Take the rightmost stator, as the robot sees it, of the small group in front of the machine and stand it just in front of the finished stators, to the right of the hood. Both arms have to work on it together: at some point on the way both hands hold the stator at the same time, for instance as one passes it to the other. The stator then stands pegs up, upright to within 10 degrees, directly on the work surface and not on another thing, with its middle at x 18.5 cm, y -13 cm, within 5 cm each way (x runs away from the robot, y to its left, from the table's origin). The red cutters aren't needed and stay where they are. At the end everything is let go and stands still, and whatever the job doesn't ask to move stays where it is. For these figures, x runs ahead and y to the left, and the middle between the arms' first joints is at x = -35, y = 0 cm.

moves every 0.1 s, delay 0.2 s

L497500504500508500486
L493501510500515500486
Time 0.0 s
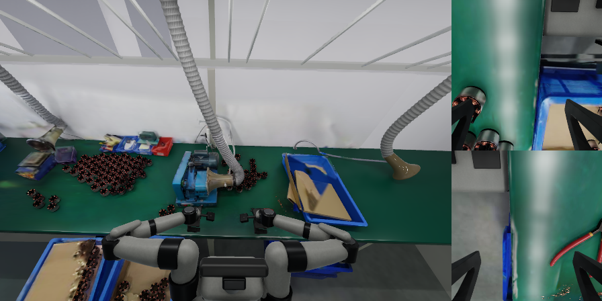C546 R555758350498600500499500600089e613672298 L467760351500600499501499400089e413672298

L485501516501517501492
L480500519501517502500
L482501519501518501500e502491499
L482501521501518501500e502493501
L483502521501517501500
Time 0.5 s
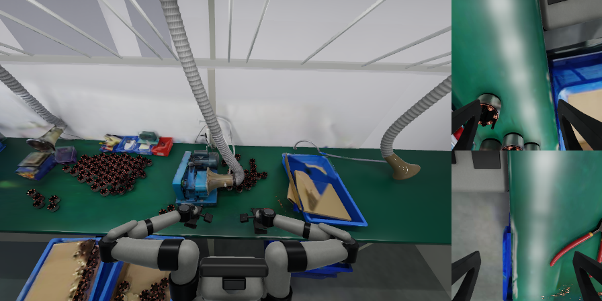C546 R555758350498600500499500600089e613672298 L465761356502600498474499404074e413669296

L487502520501518501500
L488505519501519501500
L487508517500519501500
L487509517500518501500
L488508515500516501500
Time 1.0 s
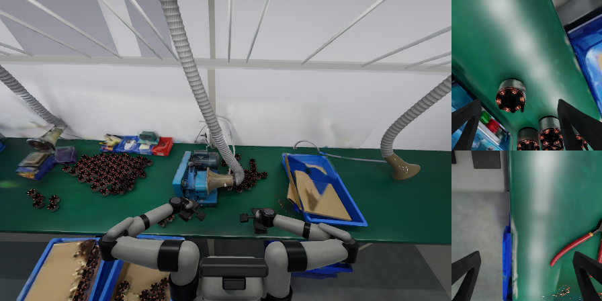C546 R555758350498600500499500600089e613672298 L457762365501600500444501417074e413668298

L493506510499511500500
L495506508500509500500
L496506509500509500500
L495507509500509501500
L496505508501507500500
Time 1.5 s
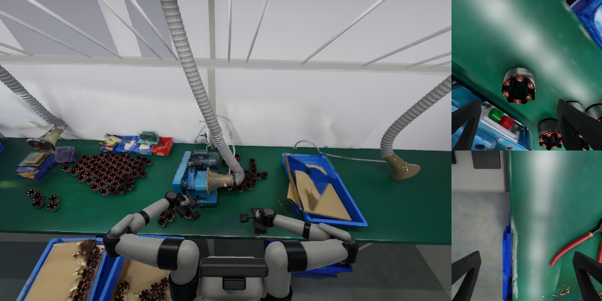C546 R555758350498600500499500600089e613672298 L453764371501600499427500432074e414671301

L498504506500506500500
L497504506500507500500
L497504506501509500500
L498505505501510500500
L498505506500509500500
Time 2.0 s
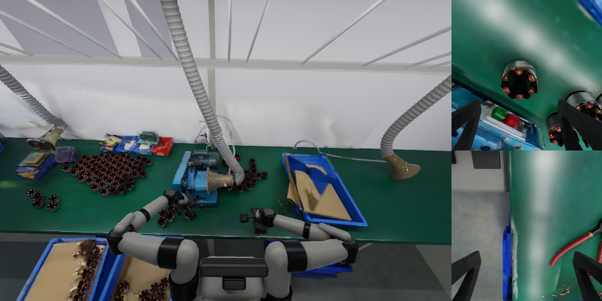C546 R555758350498600500499500600089e613672298 L451766373500600499419500442074e415674304

L499503505500505500500
L501501503
L501501502
L500501502
L501501502
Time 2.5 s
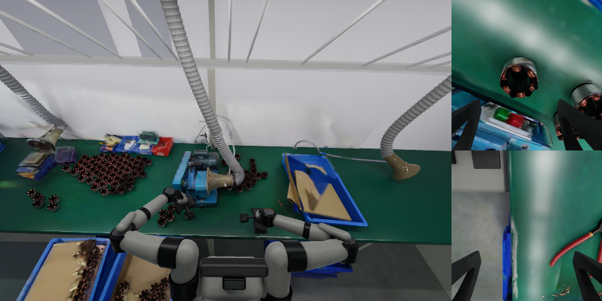C546 R555758350498600500499500600089e613672298 L450767374500600499414500450074e415675305

L501501502
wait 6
L500512500
L500521500
L501524498
L502519498
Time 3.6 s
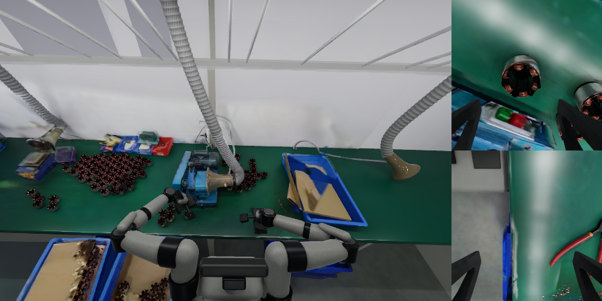C546 R555758350498600500499500600089e613672298 L450769375500600500413500450074e416677306

L501514500
L500509500
L500508500
L500508500
L499508500
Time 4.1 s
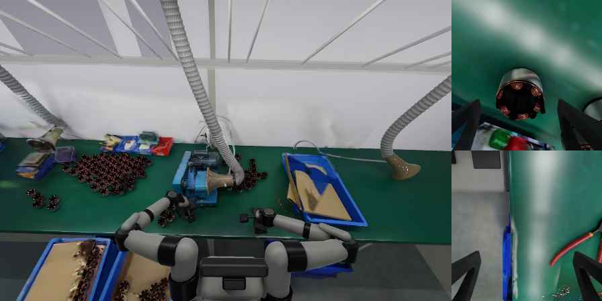C546 R555758350498600500499500600089e613672298 L450777375501600500413500451074e417681308

L500507500
L500506500
L500506500
L500506500
L499503501
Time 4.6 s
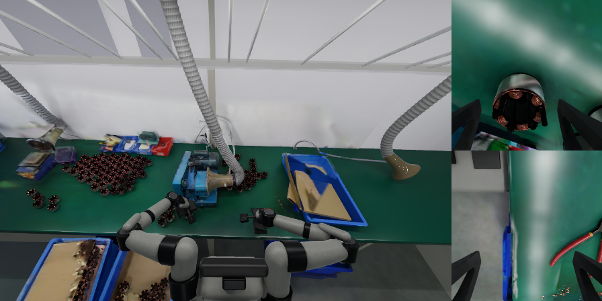C546 R555758350498600500499500600089e613672298 L450780375501600499413500451074e417683308

hold
hold
hold
hold
R494501505500500508483 L500500501500500500460
R487503510500500516483 L500500501500500500460
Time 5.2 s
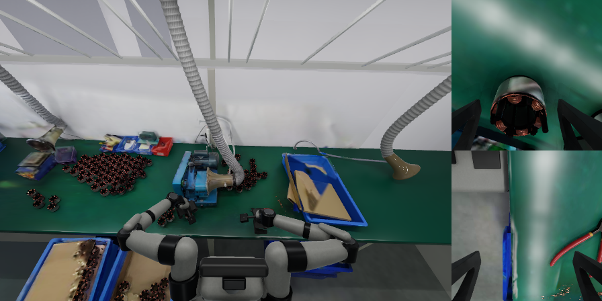C546 R555758350498600500499500600089e613672298 L450781375500600499413500451074e417684309

R485506516500501519491 L500500500500500500460
R483510515498501518500 L500500499500500500460
R479509517499500519500e498508507 L500500500500500500460
R476508518499500520500e497510509 L500500500500500500460
R475506518500500519500 L502489499500505500490
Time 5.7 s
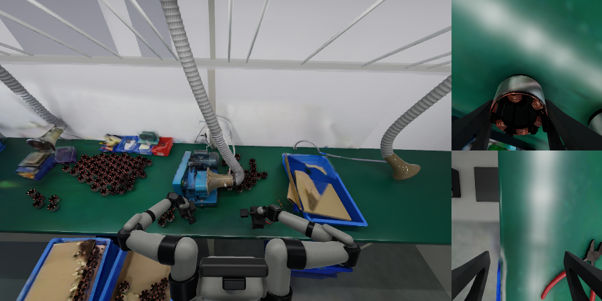C546 R548760356470596499498501600071e615675297 L450781375500600499413500450048e417684309

R473505520501500519500 L504479499500509500490
R476507513499500517500 L515474498500510500490
R480508510499500515500 L524473500501509501490
R481505509499500514500 L531475496501509500490
R488504506499501508500 L520485496500505500490
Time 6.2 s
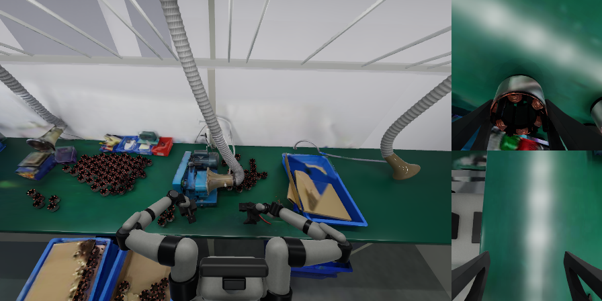C546 R536763364442582498497501600071e614683301 L454775375500600500409500459048e417682309

R488504505500500508500 L523491497500505500490
R485503507500500511500 L529495497499506501490
R482506508499501513500 L540493496500508500490
R487505504499500509500 L532493498500506499490
R486504503499500509500 L528495498500506500490
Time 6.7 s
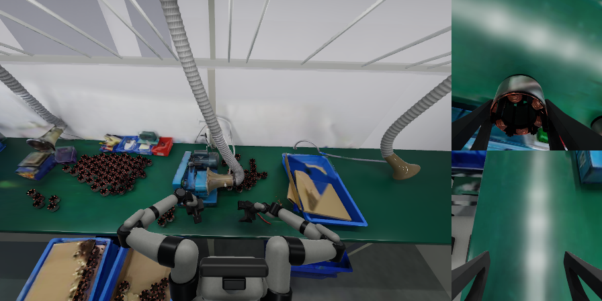C546 R529765368429570498497501600071e612691303 L466770373499600500405499469048e419680311

R484503505500500511500 L530498498500506501490
R481505505499500513500 L538498499500508500490
R486505501498499509500 L530497498500506499490
R486504501499499509500 L527498498500506500490
R485502502500499510500 L525499499500506501490
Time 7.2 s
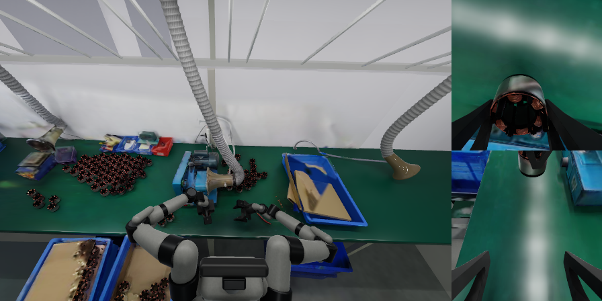C546 R522767370418557498497501600071e610700305 L482770372501600499402501479048e423683316

R485503502499500510500 L529499500500506500490
R487505499498500508500 L525499499500505500490
R491502501499500506500 L516500500500504501490
R493501501499499507500 L512500500500504502490
R494501500500499507500 L510500499500504501490
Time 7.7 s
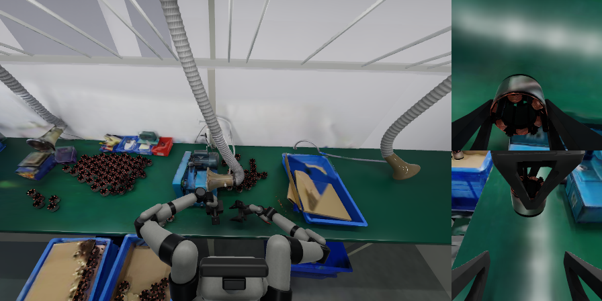C546 R516769371411545497497501600071e606708306 L494769371502600499401502487048e428687321

R494502499499500506500 L509499499500504501490
R495501498499500506500 L506500499500504501490
R496500500500500505500 L505500500501504501490
R497501500500500504500 L505499500500503501490
R497501499499499504500 L505499499500503501490
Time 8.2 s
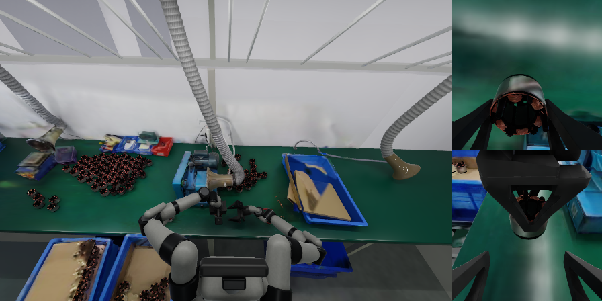C546 R513769371407536497497501600071e604713305 L499769371501600499400501492048e431688323

R497500500499499505500 L506499499500503501490
R497500501500500504500 L505499499500503501490
R498500500 L502499499
hold
L498499500
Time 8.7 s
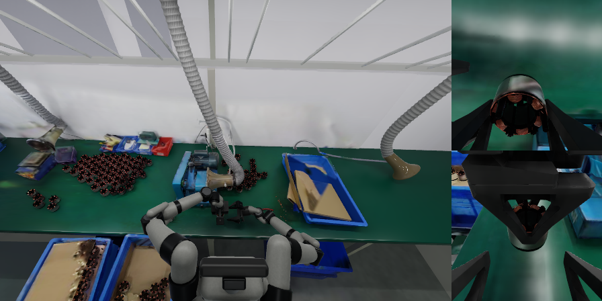C546 R512769371405530496496501600071e603716305 L502769371501600499400501495048e433689325

L498499500
L498499500
hold
hold
hold
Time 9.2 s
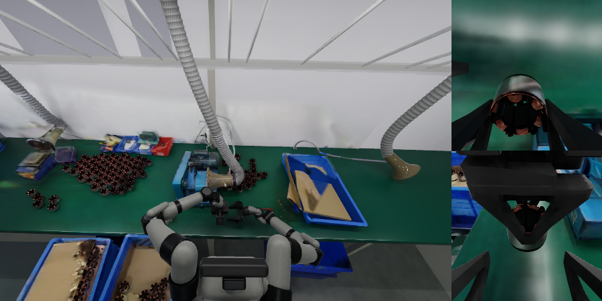C546 R512769372405530496496500600071e603716305 L501769371501600499400501496048e433689325

hold
R490499499
R482498500
R479497501
R482499500
R486498500
R491498501
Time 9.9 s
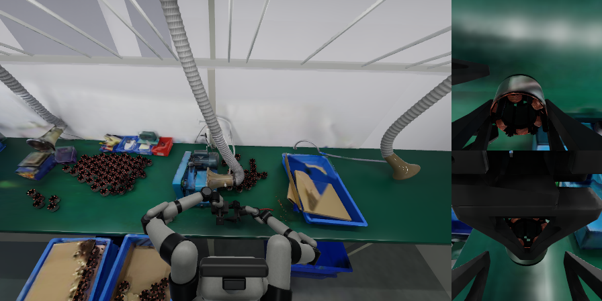C546 R507769372404528496496501600071e601718306 L501769371500600500400500496048e433689325

R493499501
R493500501
R492500500
R493500500
R493499501
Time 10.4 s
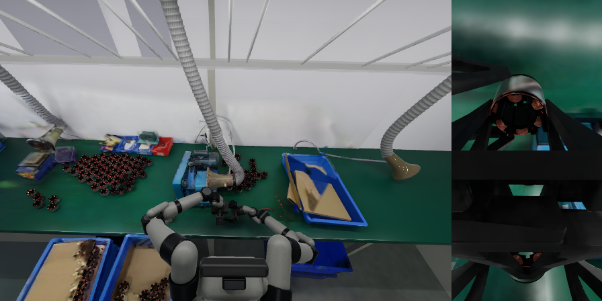C546 R503768372404528496496501600071e599719307 L501769371500600500400500496048e433689325

R493499501
R494500500
R496500500
R498500501
hold
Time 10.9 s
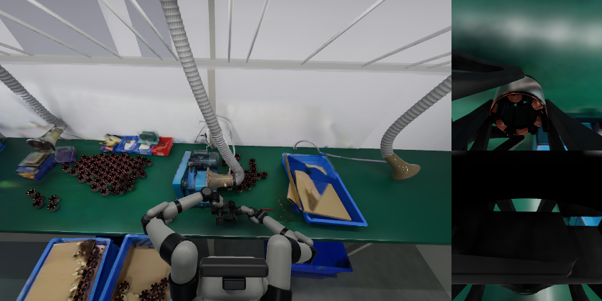C546 R501768372404528496496501600071e598720308 L501769371500600500400500496048e433689325

hold
R499500501500500499460
R498499500500500499460
R499499500500500499460
R500499501500500500460
R500499501500500500460
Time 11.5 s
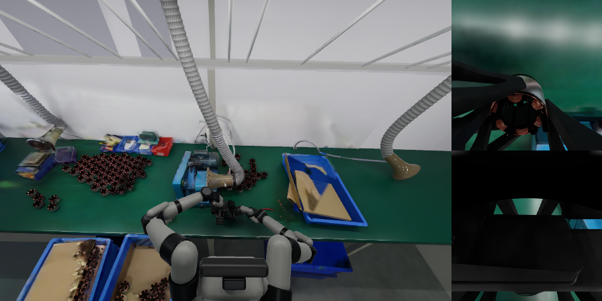C546 R500769372404529496496501600049e598719308 L501769372500600500400500497048e433689325

R500500500500500500460
hold
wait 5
L500500500500500499514
L500500500500500499513
L500500500500500500512
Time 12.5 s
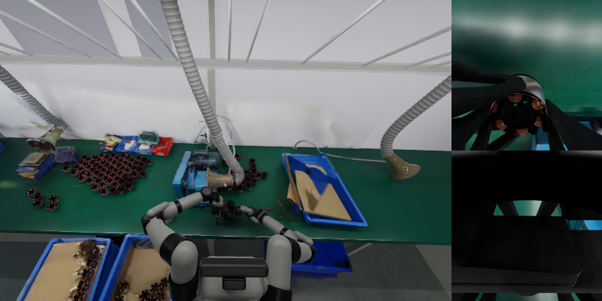C546 R500769372405530496496501600048e598719308 L501769372500600500400500497048e433689325

hold
hold
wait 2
L499494500500500493500
L499488500500500486500
L496483501501499483500
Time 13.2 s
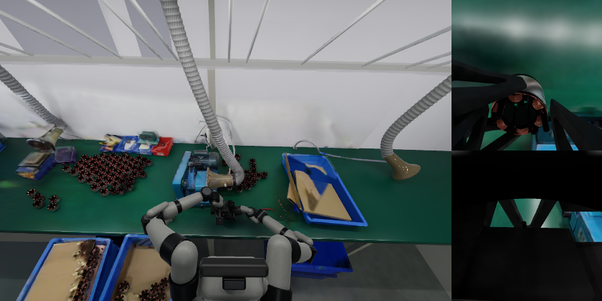C546 R500769372405530496496501600048e598719308 L502769371502600500400502497059e432689324

L495483499500499482500
L498483497500500481500
L497482498500499480500
R514499503500506500490 L486481496499499488500
R528499505500511500490 L473481495499500497500
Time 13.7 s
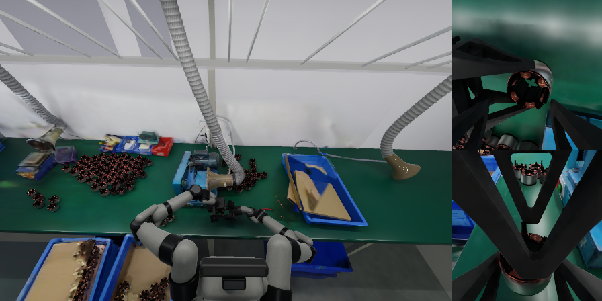C546 R500769372405530496496501600048e599719308 L502760372533594502406533497059e424685318

R537502507499512500490 L466484495
R539503511500510500490 L465484497
R534498514500509500490 L465490494
R531496517500509501490 L471494495
R531496520501509501490 L478495496
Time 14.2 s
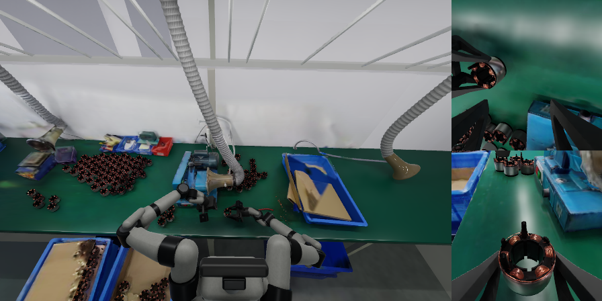C546 R514770375406531511512502599048e605715303 L489753369539592500408539497059e418679310

R530498520501509501490 L482497497
R530501522500509500490 L489498498
R530502524500509500490 L496499500
R528501525500509501490
R525500527500509501490
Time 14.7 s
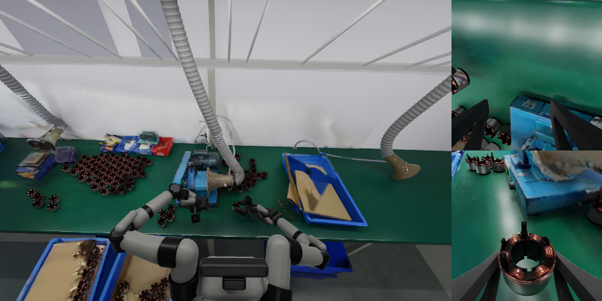C546 R528769385408531525526501596048e607713302 L480751368539592501408539496059e415676306

R522501528500509501490
R520502528500509501490
R517507530500509501490
R513510529501509501490
R508510525501507501490
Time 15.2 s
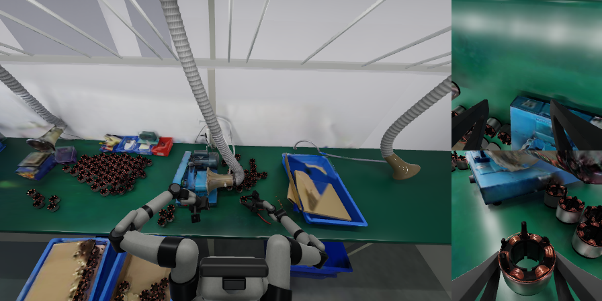C546 R540771398413531539541501591048e605715303 L480751368539592501408539496059e415676306

R505508518500505501490
R502509511
R501511506
R499510503
R498507501
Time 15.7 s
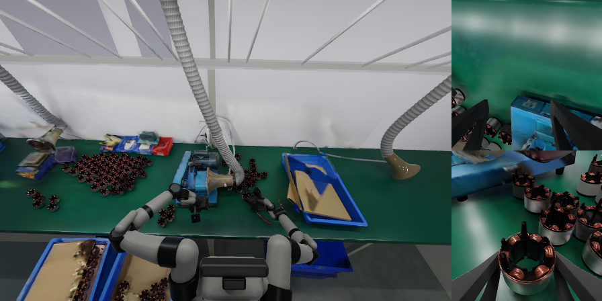C546 R544777408418530548551501586048e600720307 L480751368539592501408539497059e415676306

R498505501
R499504500
R499505499
R499505499
R500504499
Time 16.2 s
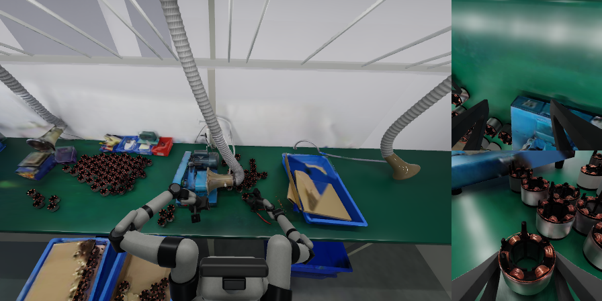C546 R544780409418530548551501586048e597723308 L480751368539592501408539497059e415676306

R499504498
R500506497
R500505498
R500504498
R501504497
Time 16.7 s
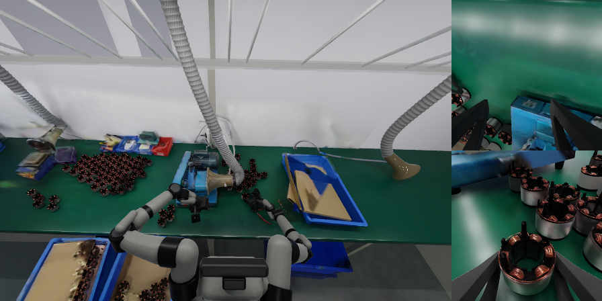C546 R544781410417529548550501586048e595723309 L480751368539592501408539497059e415676306

R501504497
R501504497
R501504497
R501504497
R501504497
R500504497
R500504498
R501502499
R501502499
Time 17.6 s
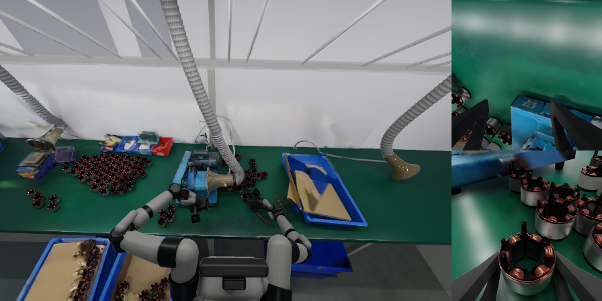C546 R544781410417529548550501587048e595724309 L480751368539592501408539497059e415676306

hold
hold
R500501500500500499524
R500501499500500499524
R500501500500500500522
R500497502500501501505
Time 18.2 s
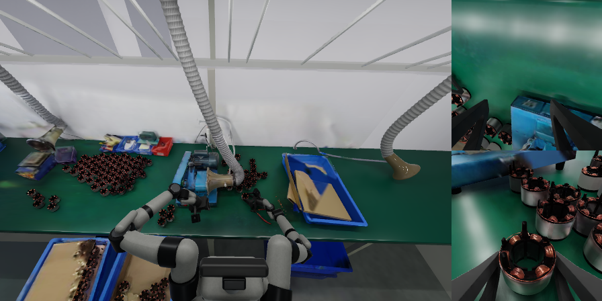C546 R544781409417529547549500587058e595724309 L480751368539592501408539497059e415676306

R500497502
R499498501
hold
R511492494
R522486488
R529485487
R524488490
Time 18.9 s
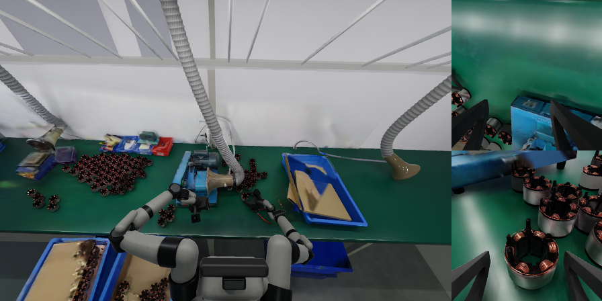C546 R545780407417529547550501587071e597723307 L480751368539592501408539497059e415676306

R519477490
R519466488
R515476493
R509492499
R499497502
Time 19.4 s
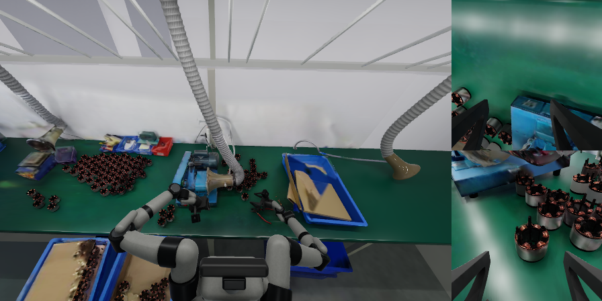C546 R556770401417529547550502587071e608714301 L480751368539592501408539497059e415676306

R498498501
R498498501
R498498501
hold
hold
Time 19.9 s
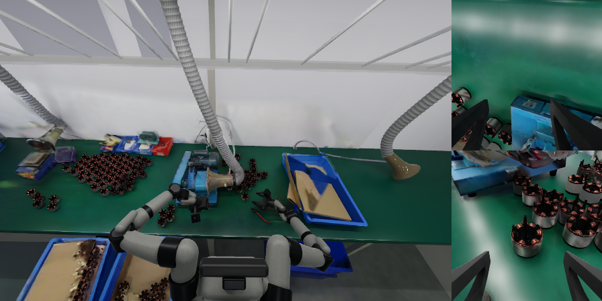C546 R558769401417530548550501587071e609712300 L480751368539592501408539497059e415676306

hold
hold
hold
hold
hold
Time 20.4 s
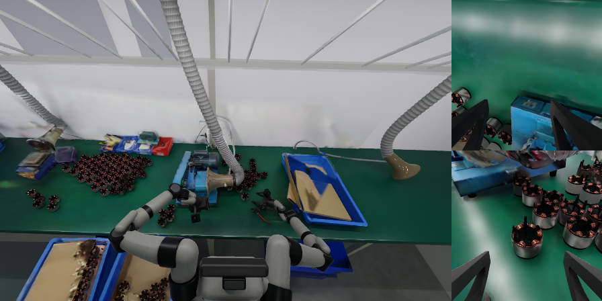C546 R558769401417530548550501586071e609712300 L480751368539592501408539497059e415676306

hold
hold
hold
hold
hold
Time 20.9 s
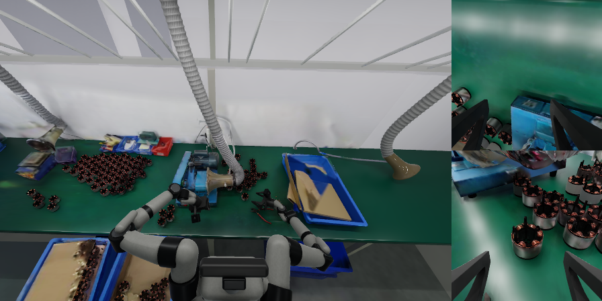C546 R558769401417530548550501586071e609712300 L480751368539592501408539497059e415676306

done
